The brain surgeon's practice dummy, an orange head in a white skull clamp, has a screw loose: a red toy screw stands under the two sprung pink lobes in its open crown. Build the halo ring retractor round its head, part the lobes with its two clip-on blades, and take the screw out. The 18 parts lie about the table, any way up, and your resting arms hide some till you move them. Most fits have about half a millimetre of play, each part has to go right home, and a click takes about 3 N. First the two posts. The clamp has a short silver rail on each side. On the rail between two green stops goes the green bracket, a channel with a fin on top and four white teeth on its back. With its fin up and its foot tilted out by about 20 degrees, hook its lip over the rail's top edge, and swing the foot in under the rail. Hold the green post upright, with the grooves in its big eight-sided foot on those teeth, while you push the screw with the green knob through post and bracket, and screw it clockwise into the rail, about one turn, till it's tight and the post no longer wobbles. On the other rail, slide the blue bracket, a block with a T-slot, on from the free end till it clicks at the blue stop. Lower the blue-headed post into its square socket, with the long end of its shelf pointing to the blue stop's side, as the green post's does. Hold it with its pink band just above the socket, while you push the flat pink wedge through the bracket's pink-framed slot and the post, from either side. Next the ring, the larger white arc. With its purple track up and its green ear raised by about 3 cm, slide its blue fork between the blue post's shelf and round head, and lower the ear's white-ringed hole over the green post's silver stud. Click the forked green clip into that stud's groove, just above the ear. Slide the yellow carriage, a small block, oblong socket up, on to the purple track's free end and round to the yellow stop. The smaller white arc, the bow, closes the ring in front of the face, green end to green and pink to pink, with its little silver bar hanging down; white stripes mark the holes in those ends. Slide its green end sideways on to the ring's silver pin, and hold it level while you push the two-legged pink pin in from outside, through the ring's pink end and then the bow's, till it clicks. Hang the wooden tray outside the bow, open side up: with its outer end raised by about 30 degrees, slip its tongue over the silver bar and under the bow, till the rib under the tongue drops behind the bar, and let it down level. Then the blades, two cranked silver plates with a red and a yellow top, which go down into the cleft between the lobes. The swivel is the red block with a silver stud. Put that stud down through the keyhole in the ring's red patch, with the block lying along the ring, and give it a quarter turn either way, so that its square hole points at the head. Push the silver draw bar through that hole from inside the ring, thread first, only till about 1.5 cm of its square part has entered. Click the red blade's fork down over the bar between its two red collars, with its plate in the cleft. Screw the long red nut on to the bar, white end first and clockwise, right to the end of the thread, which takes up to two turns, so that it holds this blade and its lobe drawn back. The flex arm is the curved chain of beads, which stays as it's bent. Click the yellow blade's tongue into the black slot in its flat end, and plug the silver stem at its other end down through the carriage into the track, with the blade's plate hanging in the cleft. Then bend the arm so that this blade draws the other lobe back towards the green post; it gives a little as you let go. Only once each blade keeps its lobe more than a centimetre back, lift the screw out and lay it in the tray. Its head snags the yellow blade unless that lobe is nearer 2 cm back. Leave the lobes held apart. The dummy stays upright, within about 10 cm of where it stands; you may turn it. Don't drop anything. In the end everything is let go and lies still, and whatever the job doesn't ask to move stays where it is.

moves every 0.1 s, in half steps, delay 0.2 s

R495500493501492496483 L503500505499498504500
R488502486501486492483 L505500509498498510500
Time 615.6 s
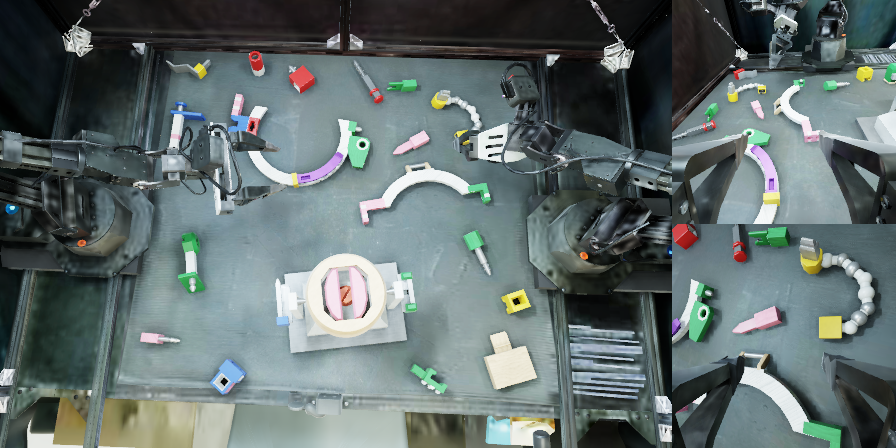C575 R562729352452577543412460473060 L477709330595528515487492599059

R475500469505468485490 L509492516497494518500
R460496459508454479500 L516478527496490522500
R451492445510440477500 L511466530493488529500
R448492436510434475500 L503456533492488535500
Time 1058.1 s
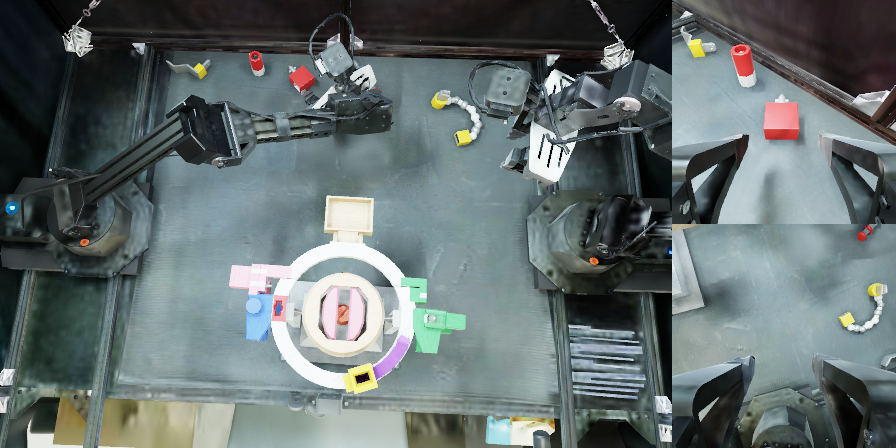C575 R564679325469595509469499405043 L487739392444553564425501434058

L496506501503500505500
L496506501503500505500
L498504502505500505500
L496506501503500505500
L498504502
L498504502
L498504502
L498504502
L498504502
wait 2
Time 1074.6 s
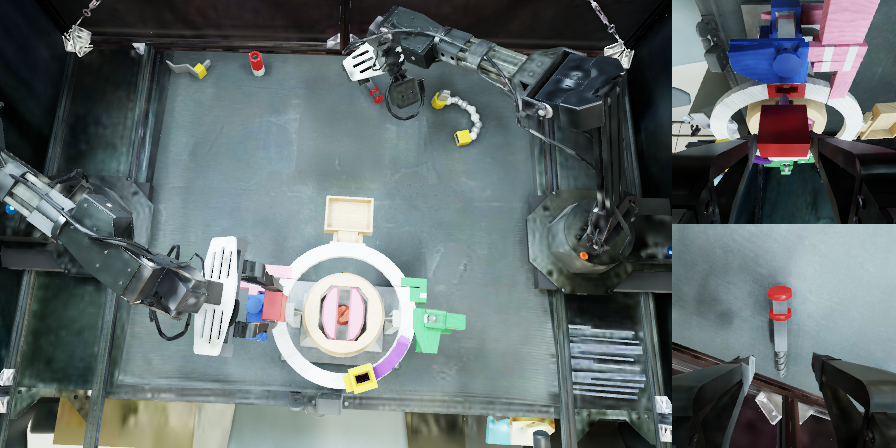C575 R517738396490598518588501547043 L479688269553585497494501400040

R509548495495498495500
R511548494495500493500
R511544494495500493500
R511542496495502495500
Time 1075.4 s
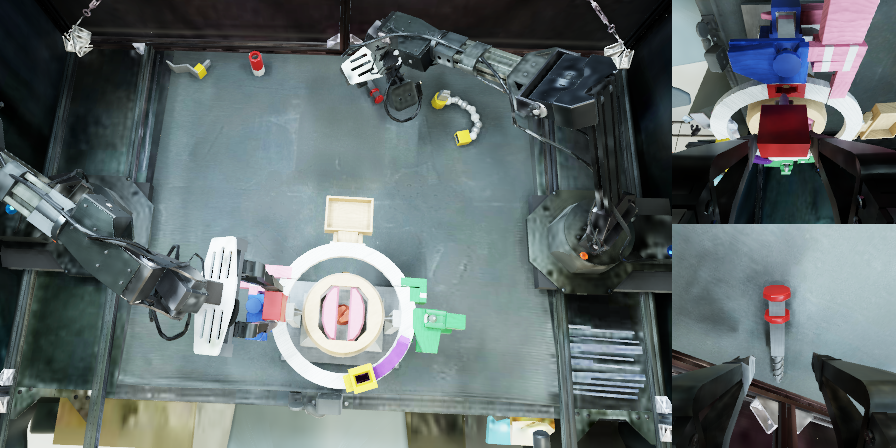C575 R515742396488598518588501548043 L479688269553585497494501400040

R511544496495502495500
R507544495
R507540495
R511538496495502495500
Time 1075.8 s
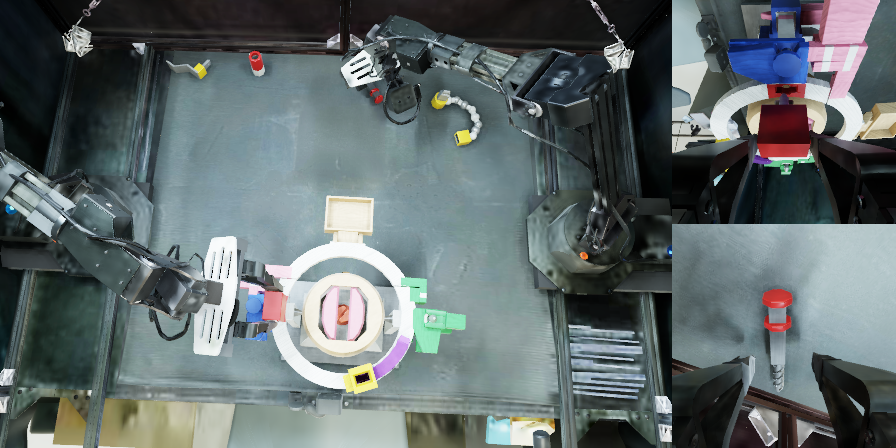C575 R515746397489598518588501548043 L479688269553585497494501400040

R511532496497502495500
R511528496
R511528494497502495500
R512530492495502495500
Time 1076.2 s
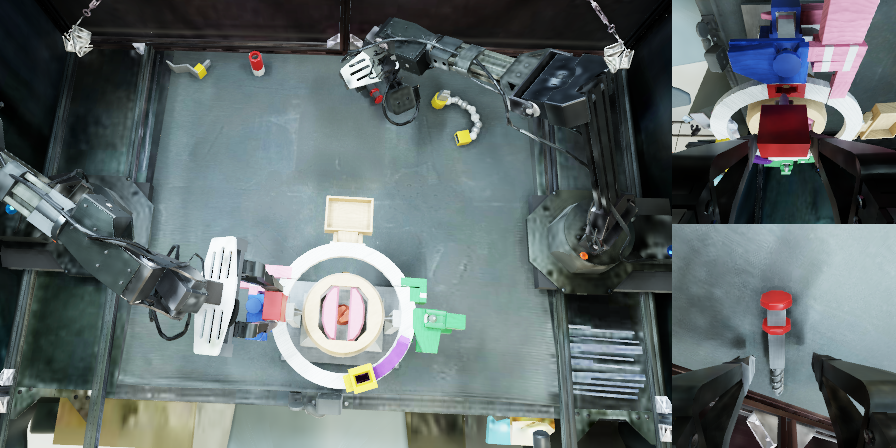C575 R515747397489598518588501548043 L479688269553585497494501400040

R512530492495502495500
R512530492495502495500
R513530494495502495500
R512530492495502495500
R512530492495502495500
R512530492495502495500
R512530492495502495500
R512530492495502495500
R512530492495502495500
R512530492495502495500
R512530492495502495500
R509522493
R507514497
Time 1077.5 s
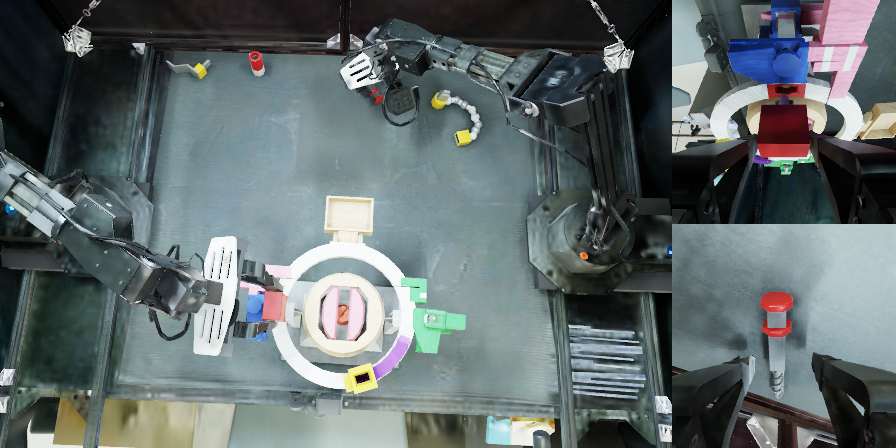C575 R516748396490598517588500548043 L479688269553585497494501400040

R504508499
R504504501
hold
hold
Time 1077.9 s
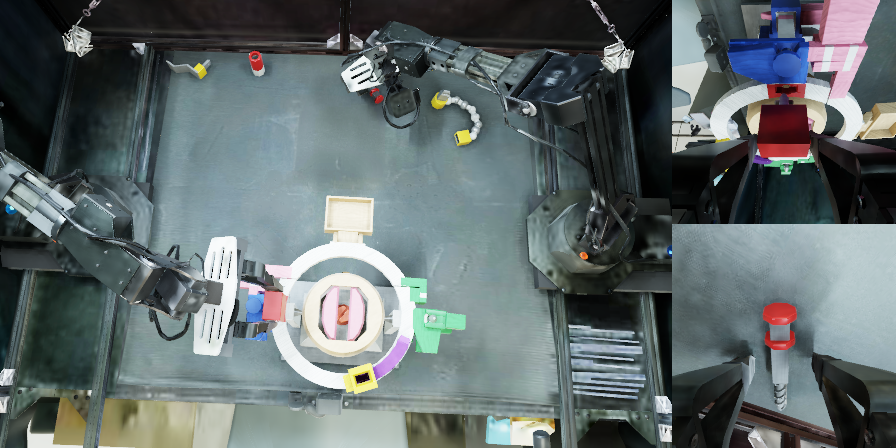C575 R516750396491598517588500548043 L479688269553585497494501400040

R502502500500500500460
R502502500500500500460
R502502498500500500471
R500500498500500500489
R500500498500500500489
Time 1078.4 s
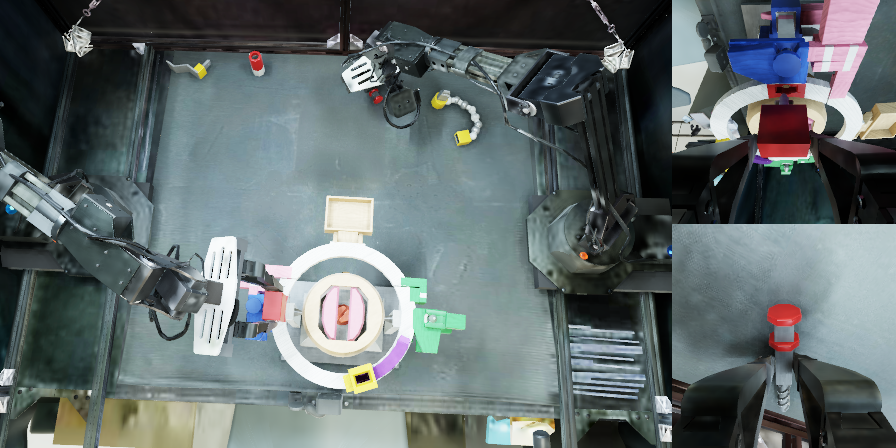C575 R517750396491598517588500548013 L479688269553585497494501400040

R500500498500500500489
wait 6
L502504502
L502508502498498500490
L502510502
L501510504
L501514504
L501516506
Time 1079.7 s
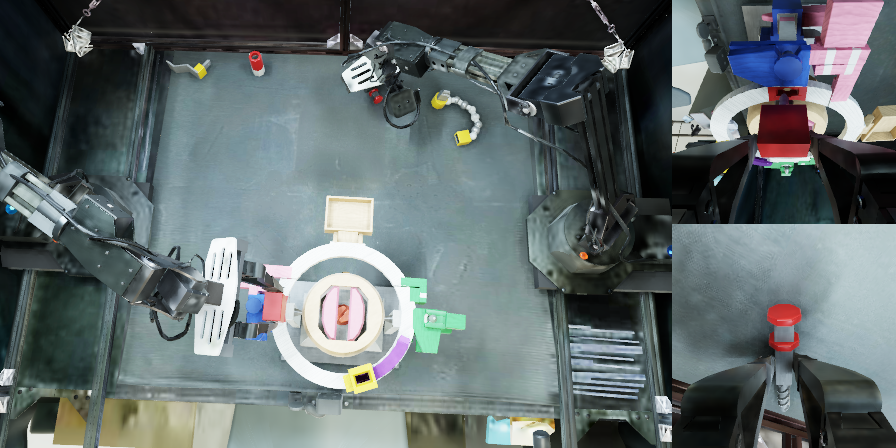C575 R517750396491598517588500547013 L479689269553585497494500400040

L501518506
L503520505
L501526506
L500500500500500500490
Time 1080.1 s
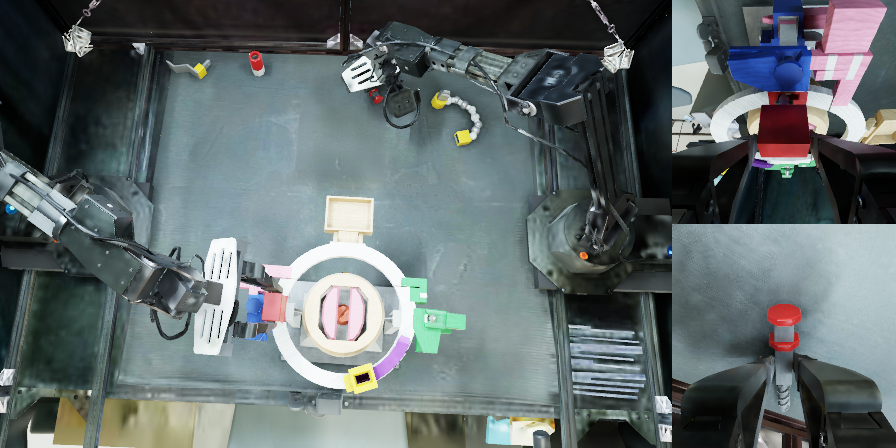C575 R517750396491598517588500547013 L479690269554584496494499400040

hold
hold
hold
hold
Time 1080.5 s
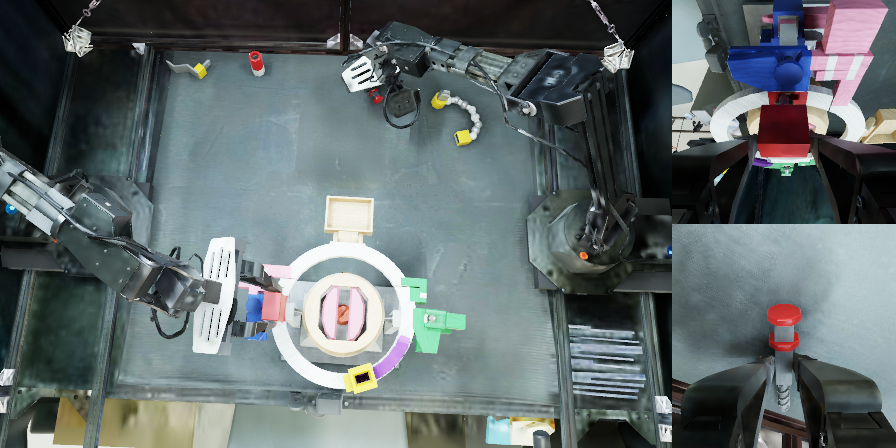C575 R517750396491598517588500547013 L478690269555584496494499400040

hold
L502502498
L502502498
hold
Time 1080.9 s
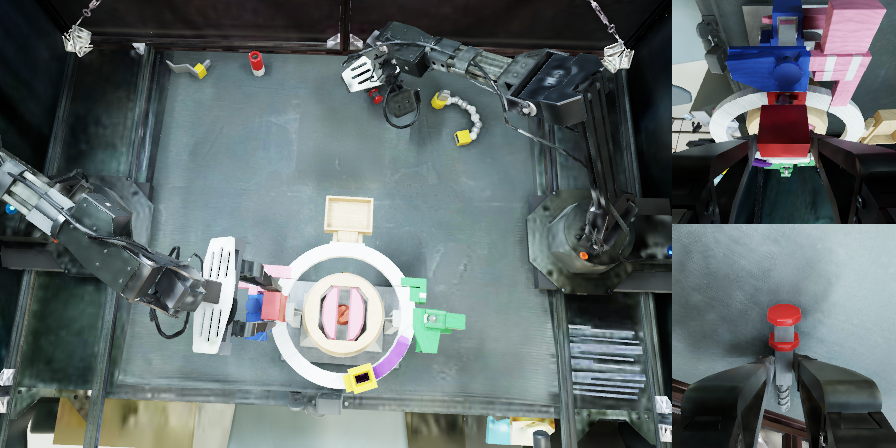C575 R517750396491598517588500547013 L478690269554584496494499400040

hold
L504500501
L506502503
L506502503
L506502503
L506506503
L506508503
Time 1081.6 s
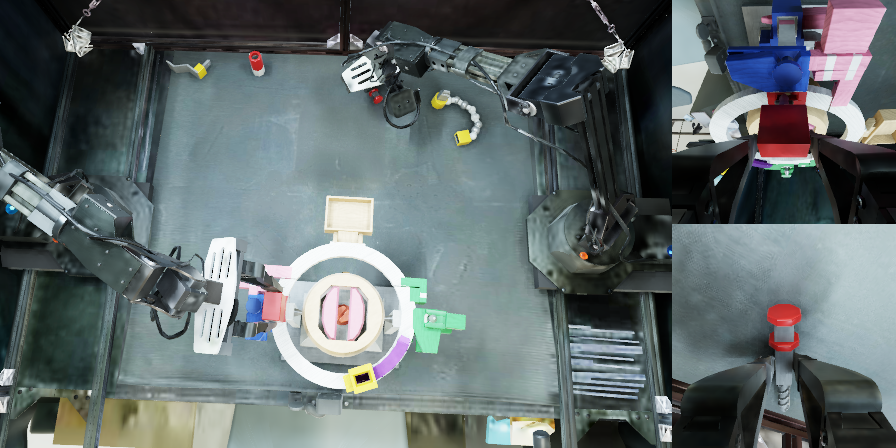C575 R517750396491598517588500547013 L479690269554584496494499400040

L506510503
L505514505
L500500500
hold
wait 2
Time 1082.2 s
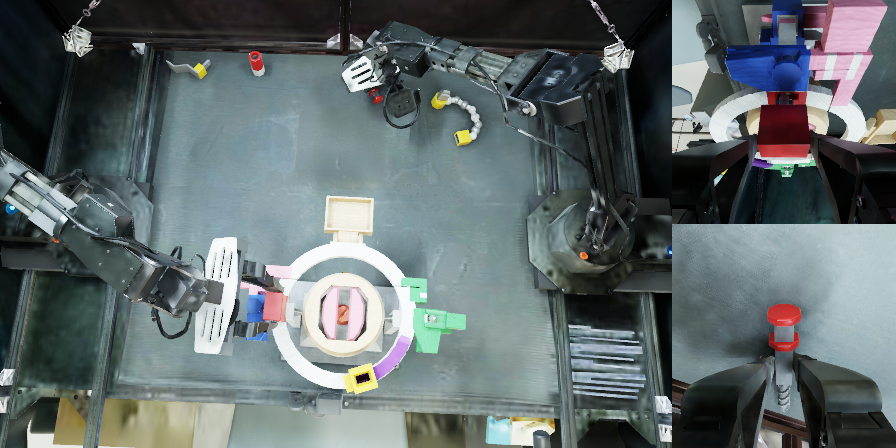C575 R517750396491598517588500547013 L479690269554584496494499400040

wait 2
L502504500
L504508503
L502510502
L502510502
L504512503
L504514503
L503516505
L503514505
L501516504
L501514504
L500516502
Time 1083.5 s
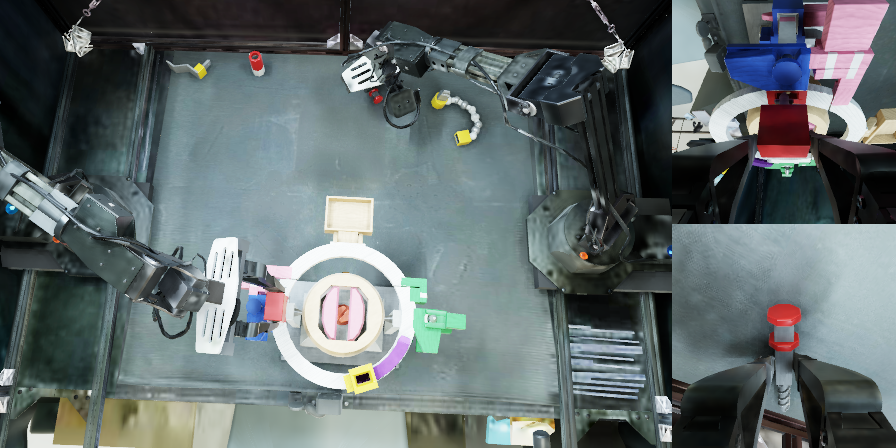C575 R517750396491598517588500547013 L479690269555584496494499400040

L499514504
L501516504
L499516504
L499516504
L500500500500500500490
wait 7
L502502502
L500506502
L499510504
L499512506
L501510508
L498512510
L499510508
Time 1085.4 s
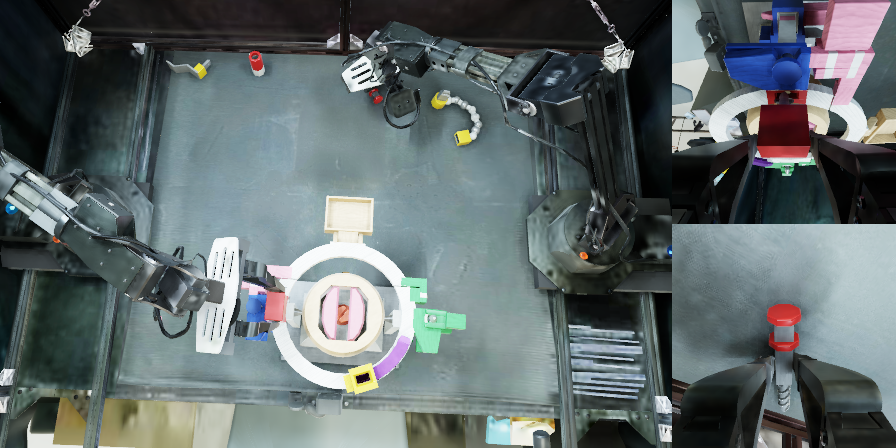C575 R517750396491598517588500547013 L479691269555583495493498400040

L498510510
L498510510
L499510508
L497508506
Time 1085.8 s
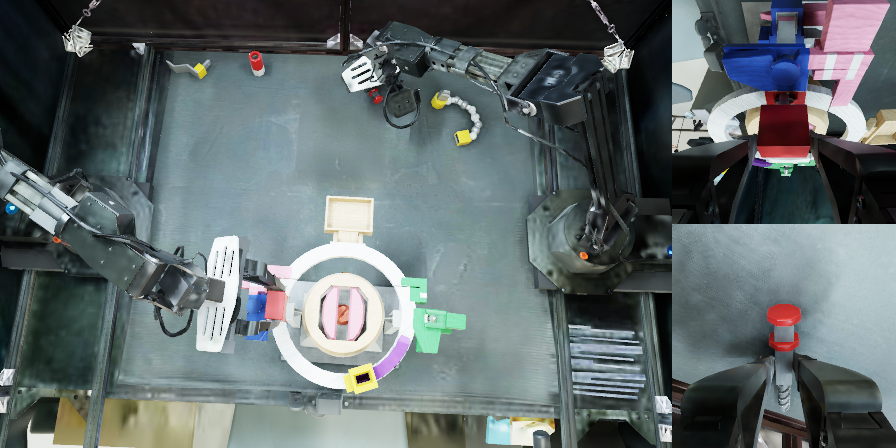C575 R517750396491598517588500547013 L480691270555583495494498400040

L497508506
L497508506
L497508506
L499506506
L499508506
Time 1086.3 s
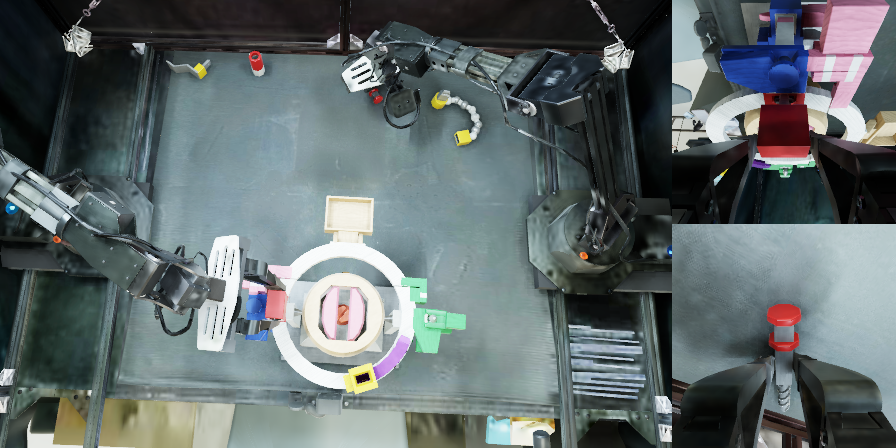C575 R517750396491598517588500547013 L480692270555583495494498400040

L499512506
L499514506
L500500500
L500500500
hold
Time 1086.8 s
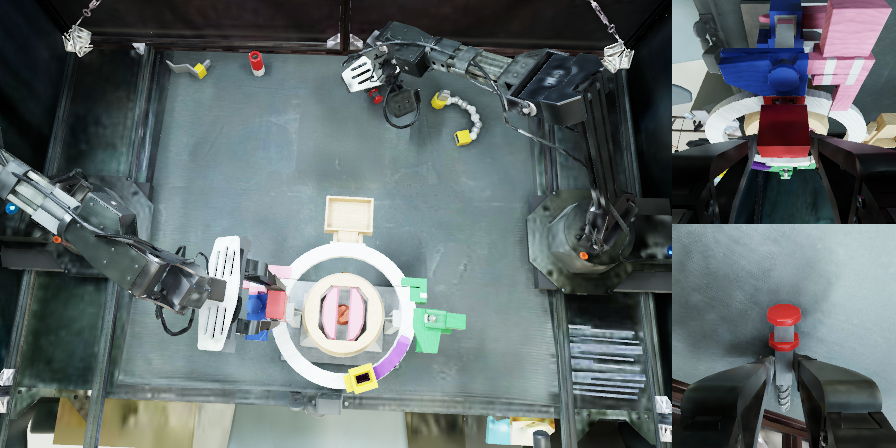C575 R517750396491598517588500547013 L480693270555583495494498400040

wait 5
L500502500
L500508500
L500514500
L500518500
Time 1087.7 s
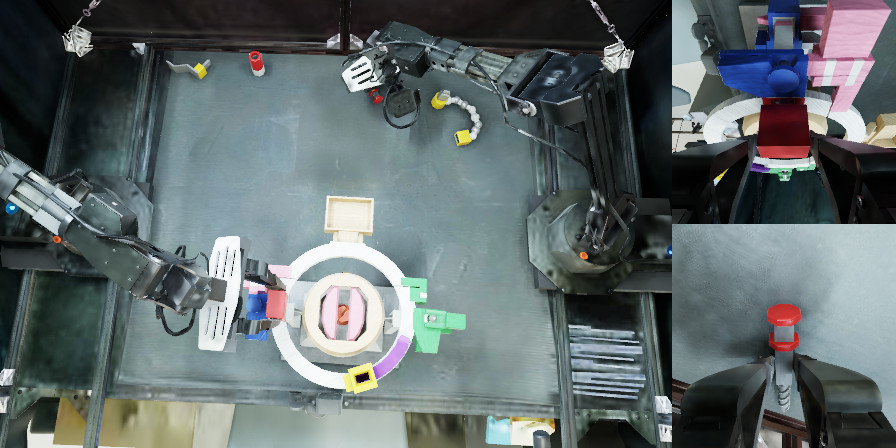C575 R517750396491598517588500547013 L480693270555584496494499400040

L500522500
L500524502
L500522502
L500518502
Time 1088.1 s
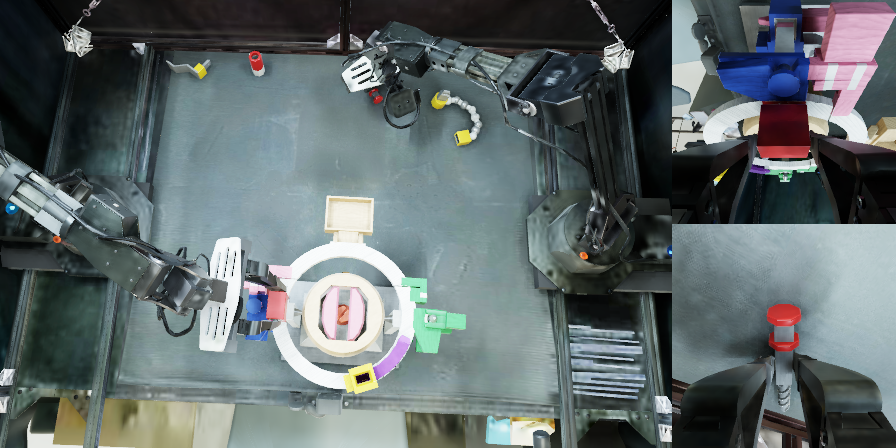C575 R517750396491598517588500547013 L480694270555583495494498400040

L500516502
L500514502
L500512502
L500512502
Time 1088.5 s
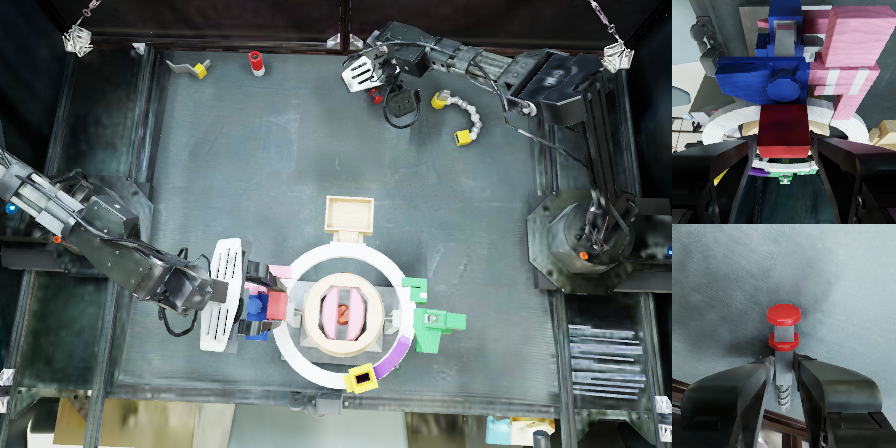C575 R517750396491598517588500547013 L480695270555583495494498400040

L500512502
L500510502
L500510502
L500510502
L500500500
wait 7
L498502500499500494490
L498502500498498489490
L498502502500498490490
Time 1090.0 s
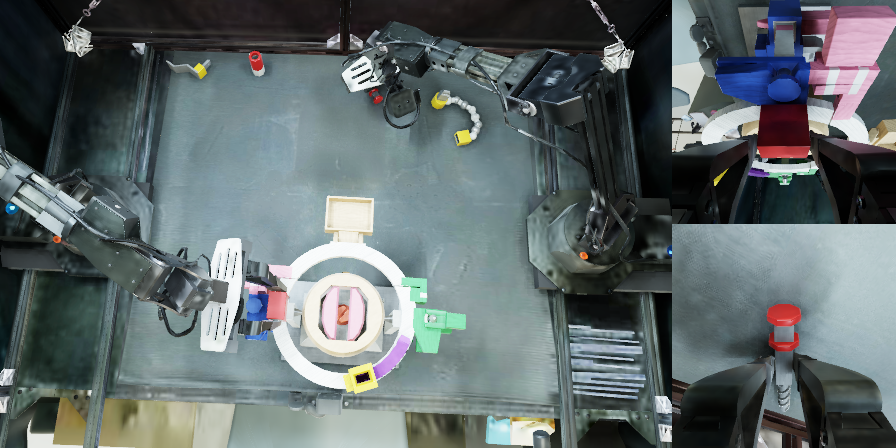C575 R517750396491598517588500547013 L480695270555583496494499400040

L498500502499500494490
L498500502501496496490
L498500502500492498490
L499500504500486498490
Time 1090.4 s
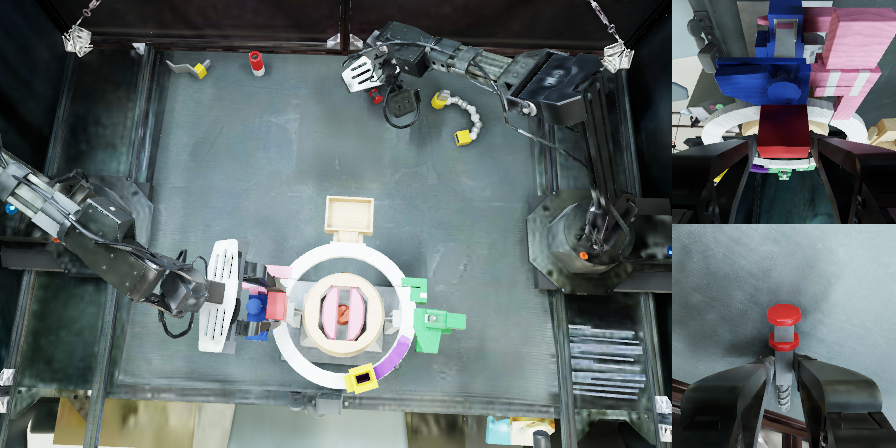C575 R517750396491598517588500547013 L479695270558581496496499400040

L499504504500482498490
L499502504500474500490
L499502504500470500490
L497500504500466500490
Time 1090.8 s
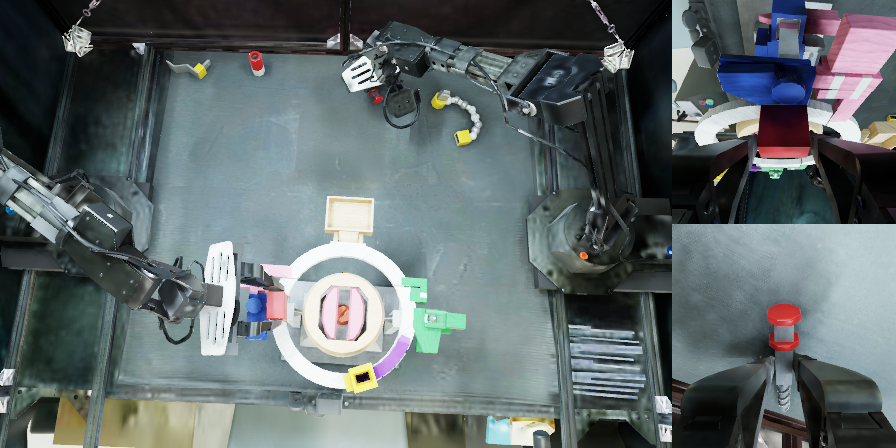C575 R517750396491598517588500547013 L479695270559580502507498400040

L497500504500462500490
L497500504502462500490
L497500504502462500490
L498500502502476498490
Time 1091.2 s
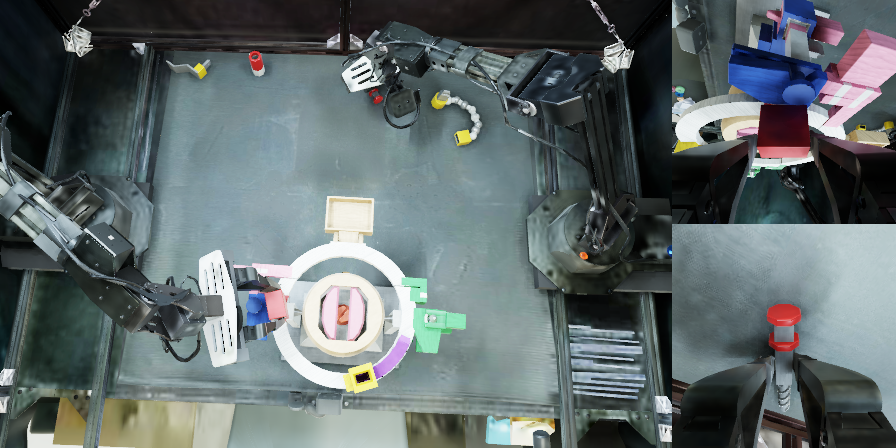C575 R517750396491598517588500547013 L479695270558581514526498404040

L498500502500488500490
hold
hold
L500500500500500500490
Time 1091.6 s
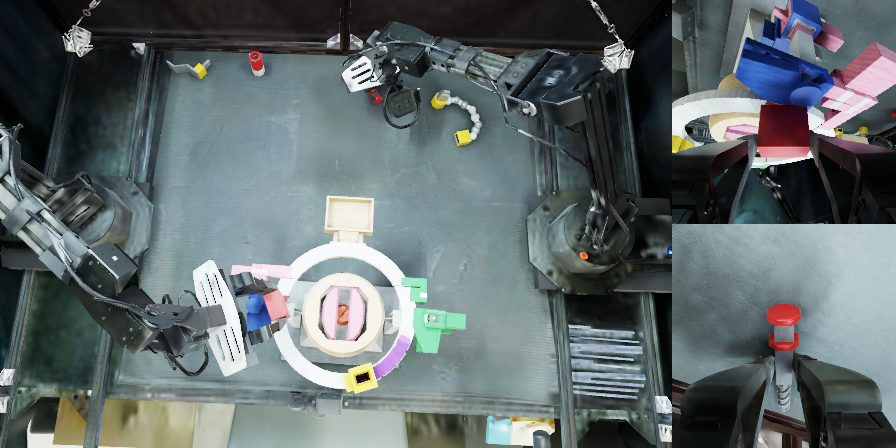C575 R517750396491598517588500547013 L479695270555580522539499408040

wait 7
L498500502500488500490
L495498503500476500490
L495496503500464500490
L495494503500458500490
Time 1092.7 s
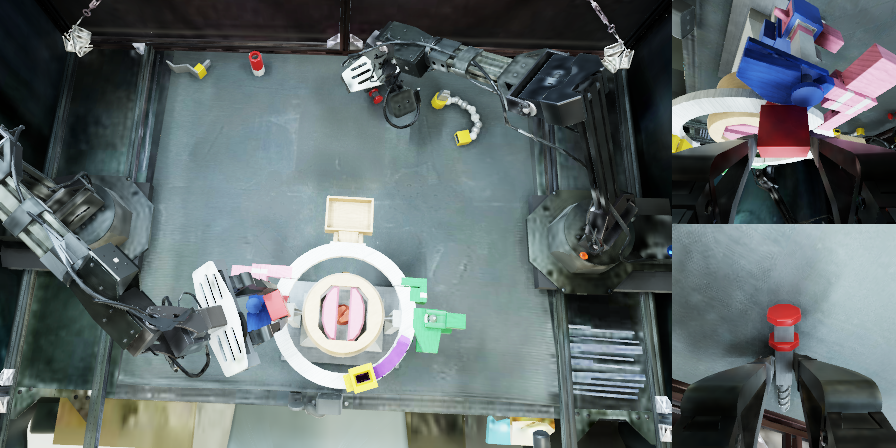C575 R517750396491598517588500547013 L479695271554580525545498410040

L496494501500456500490
L496494501502456500490
L494494501500456498490
L494494501500456498490
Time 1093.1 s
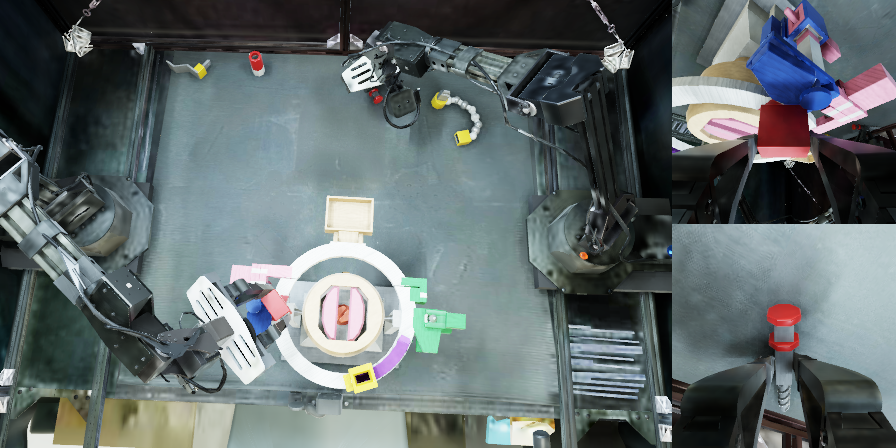C575 R517750396491598517588500547013 L478695271545580539567499426040

L494492501500456498490
L494492501500456500490
L494490501500456500490
L493492503498454500490
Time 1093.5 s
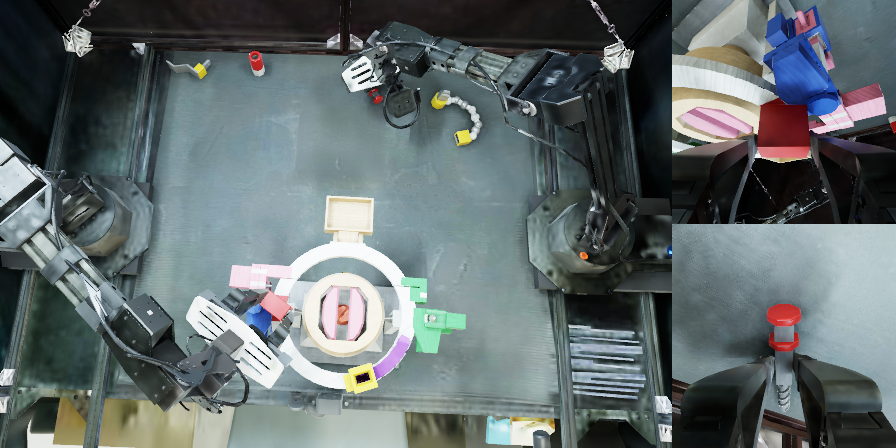C575 R517750396491598517588500547013 L478695271535580549583498444040

L494492501498456498490
L494494501498458498490
L494494501498464500490
L494494501496464499490
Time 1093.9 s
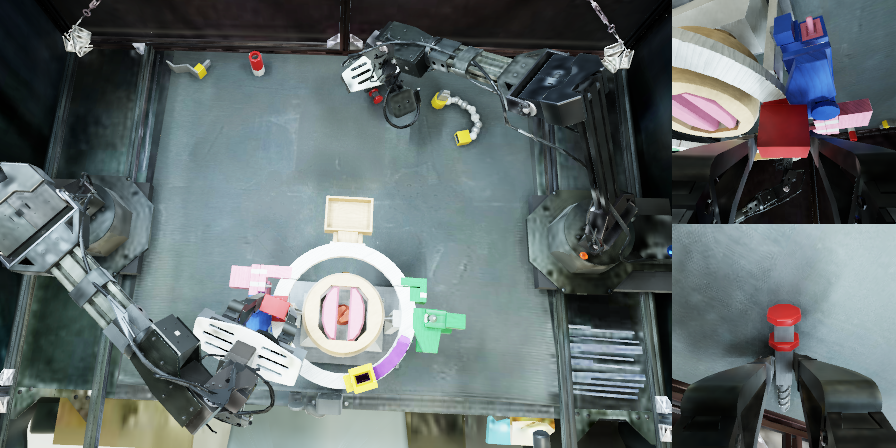C575 R517750396491598517588500547013 L477695270521579558595498468040

L494494499496470499490
L494492499498474500490
L496490499498482500490
L496490499498488500490
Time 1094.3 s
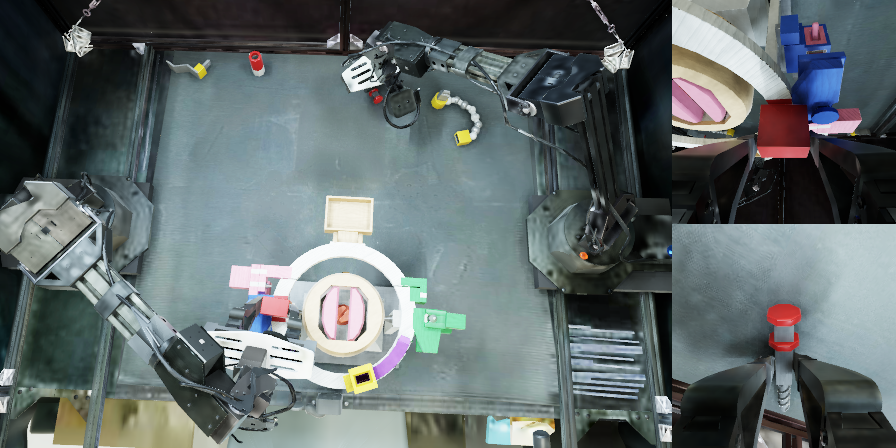C575 R517750396491598517588500547013 L477695270509579561599498488040

L496490499496494499490
L496490499
L496490499
L496490499
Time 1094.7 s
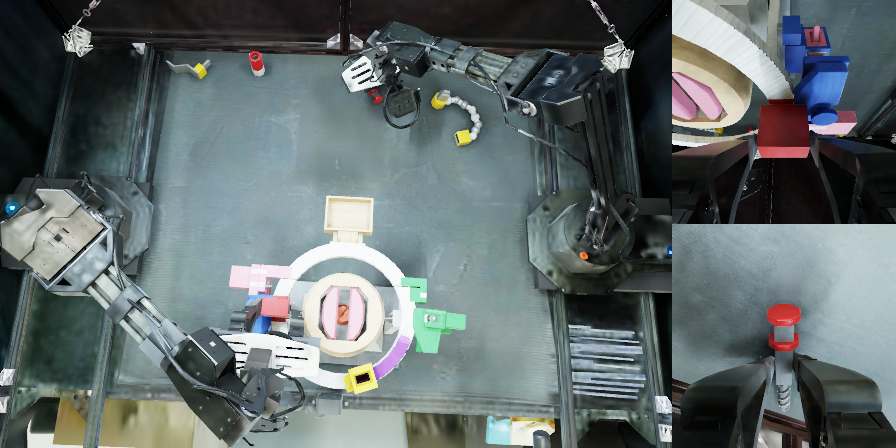C575 R517750396491598517588500547013 L477695270505579561600499494040

L500500500500500500490
hold
hold
hold
hold
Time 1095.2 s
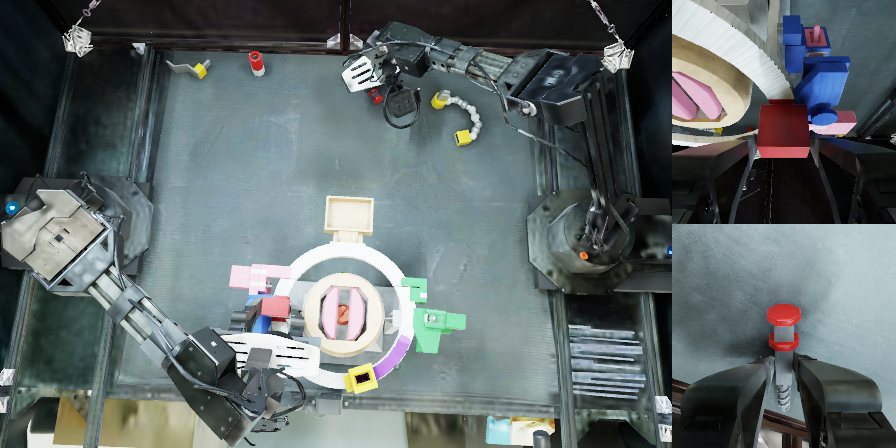C575 R517750396491598517588500547013 L477695270504579561600499495040

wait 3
L498496500
L498494500
L498492500
L496488501
L498490502
L498490502
L498490500
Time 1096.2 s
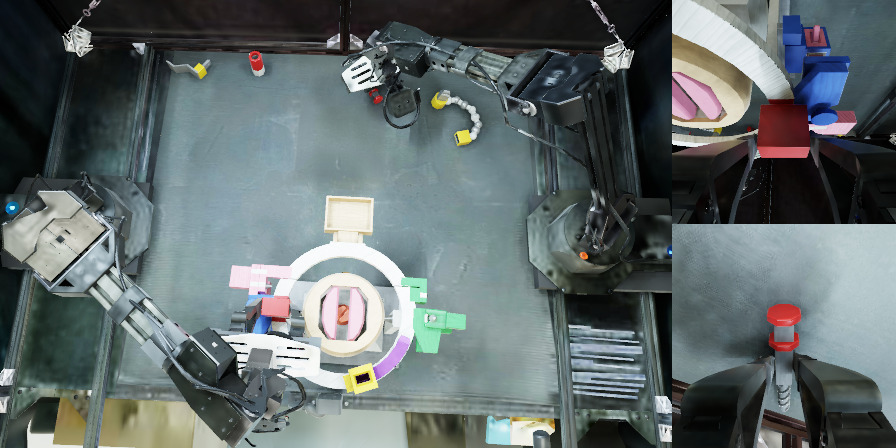C575 R517750396491598517588500547013 L477695270504579562600499495040

L498490500
L498490500
L498490500
L498490500
L498490500
L498492502
L498492502
L498492502
L498492502
L498492502
L498492502
L500492502
L500492502
L498492502
L498492502
L498492502
L498492502
L500492502
L498492502
L498492502
L498492502
L498492502
L498492502498500500514
L500494502500500498512
L500494502500500498510
L500496502
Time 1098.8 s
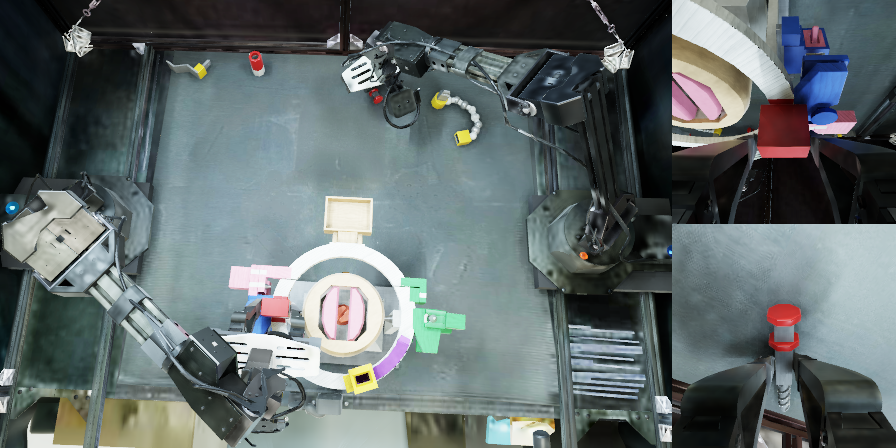C575 R517750396491598517588500547013 L477695270504579561600499495045

hold
hold
hold
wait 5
L498498498
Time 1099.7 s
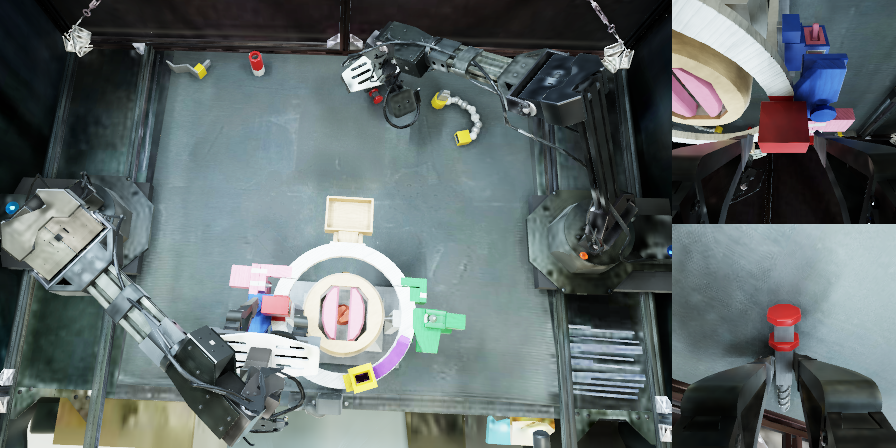C575 R517750396491598517588500547013 L477694270504579561600499495050

L499492494
L499474480
L498460465
L503466472499500504500
L505474485
L516490535495496507500
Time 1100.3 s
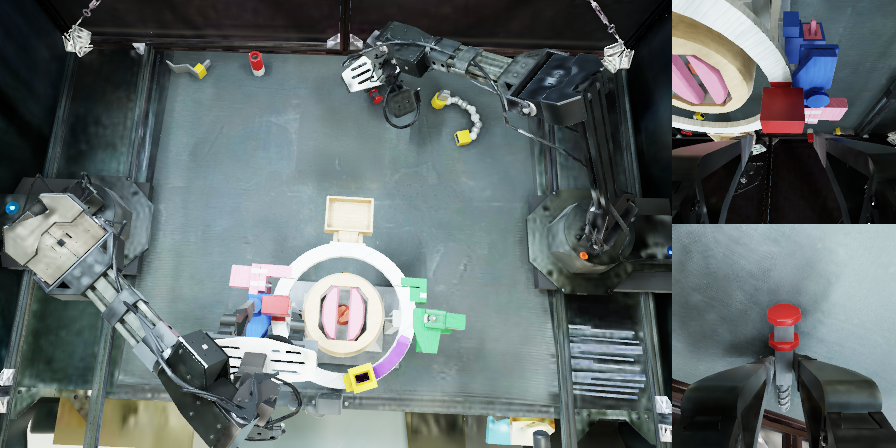C575 R517750396491598517588500547013 L476688268505580560600497495050

L523502577488494508500
L523512628480488509500
L514512659476484510500
L490520665472480507500
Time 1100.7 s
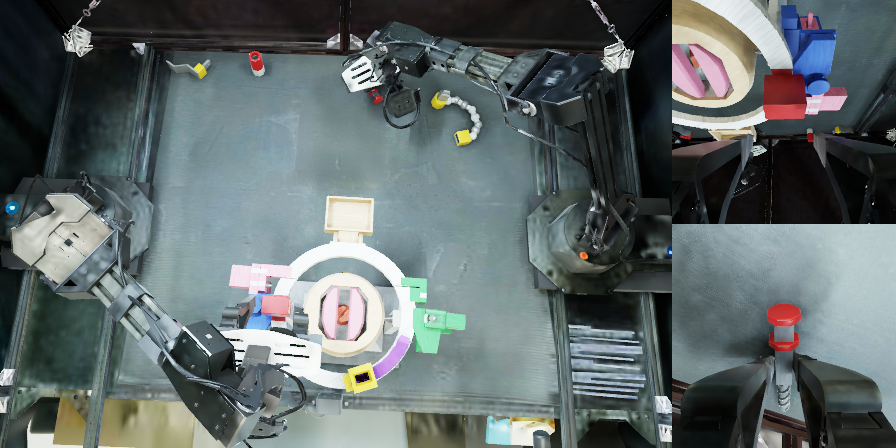C575 R517750396491598517588500547013 L479685276500583555600502497050

L473528658470480507500
L453538644467478503500
L441548634467476501500
L457556631472464495500
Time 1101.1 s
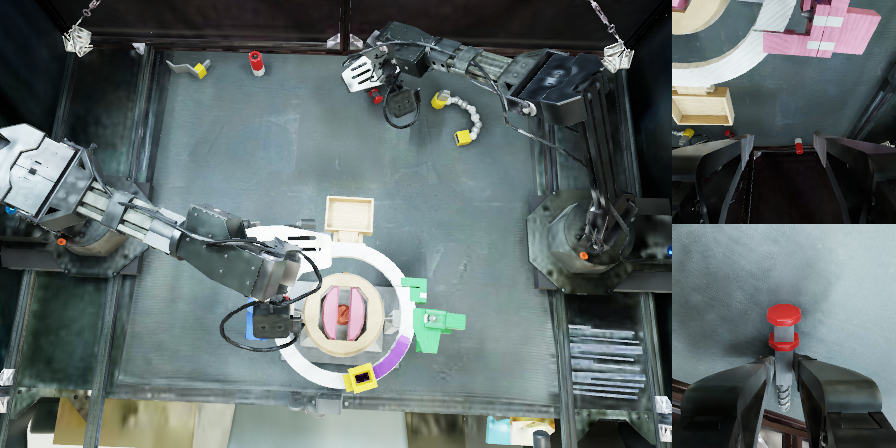C575 R517750396491598517588500547013 L475687303492592539600505509050

L480562630475452494500
L505568635481440493500
L519572639485432491500
L520576643487430492500
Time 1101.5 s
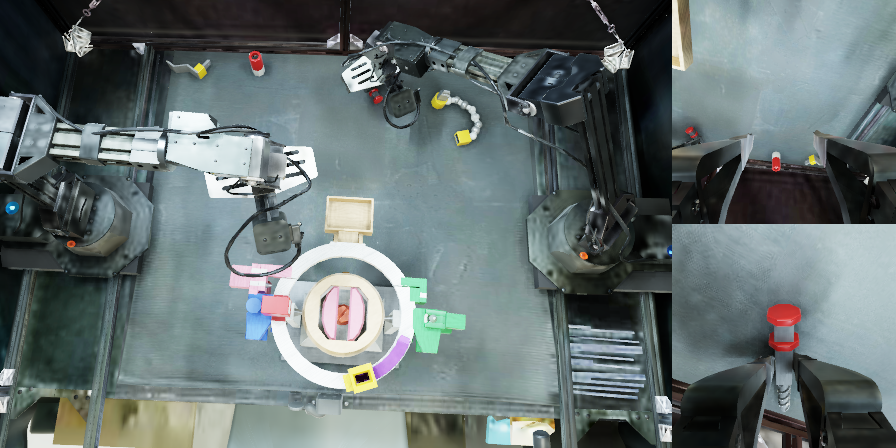C575 R517750396491598517588500547013 L471693323490596525596502529050

L516578647487430494500
L505574649487430492500
L496570652490432490500
R500496498 L484568652492432488500
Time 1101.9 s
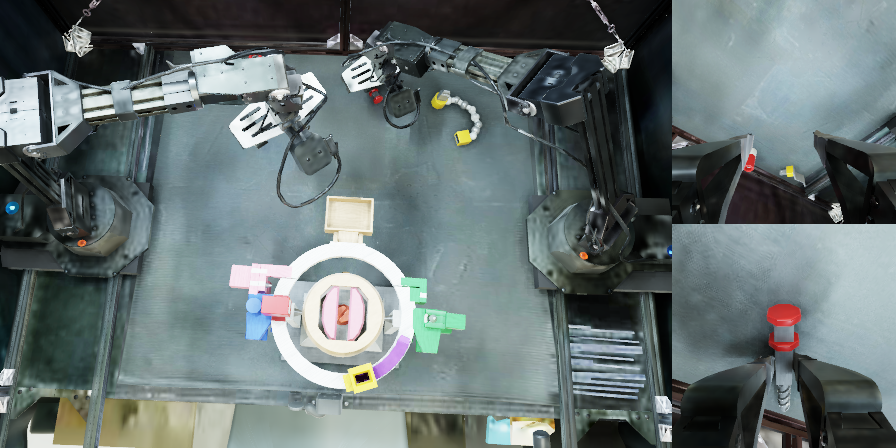C575 R517750396491598517588500547013 L474703348489598514575499566050

R500490498 L476570650492434488500
R504456490 L463570646492434488500
R509424485 L455568645492436488500
R490396452500490500490 L444568641494436489500
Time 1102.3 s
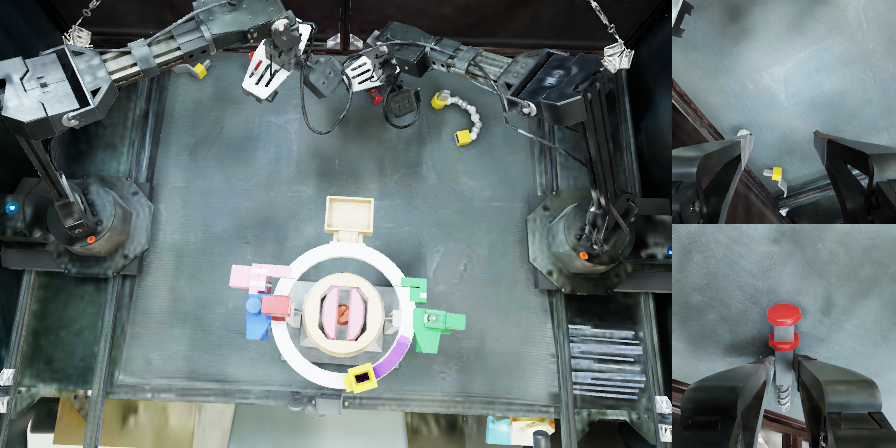C575 R517750396492598516588500547013 L470714376493600505538498592050

R470384424502482500490 L434566637494436489500
R456392389500474498490 L443570608495450491500
R450398368500468498490 L456572580495464493500
R459402359501466496490 L480564543497480495500
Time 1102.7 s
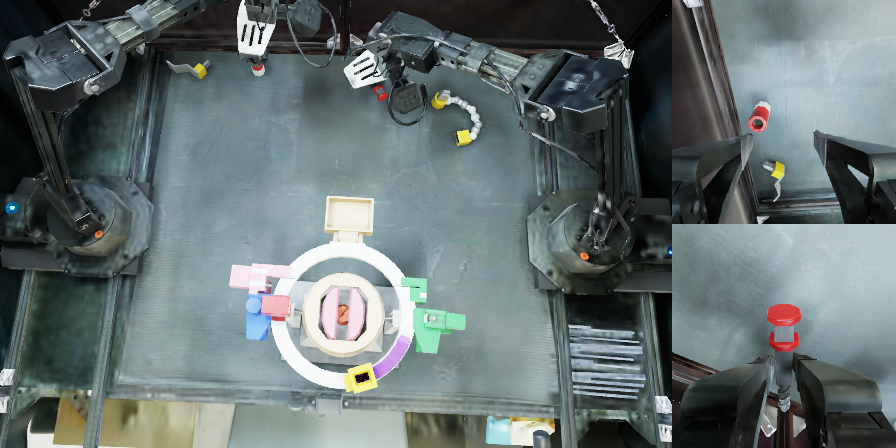C575 R516735386493599514585499552013 L459723399498600501503499600050

R467402360501466496490 L495554515496490497500
R483406361501464496490 L500542502
R491408361501464496490 L498532498
R503410361501466496490 L499526496
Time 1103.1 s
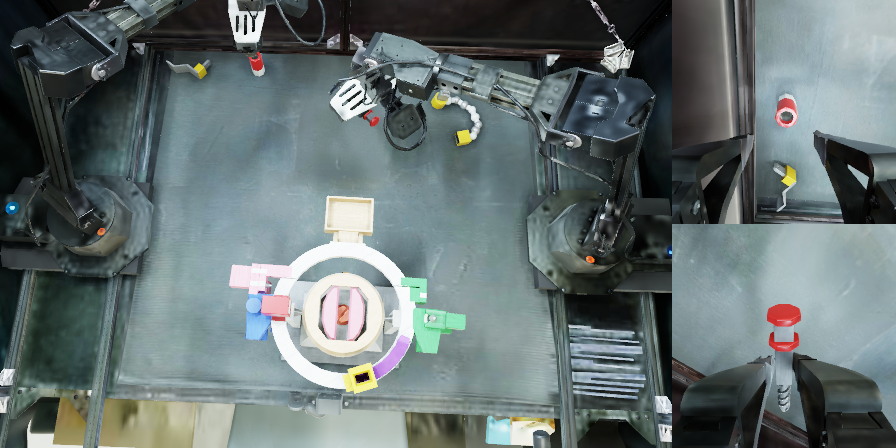C575 R510721363494599511574497567013 L457729405500600502495498600050

R512410360501466496490 L497524495
R524412362501464494490 L497524495
R531412363501464494490 L498524498
R541418367501464496490 L498522498
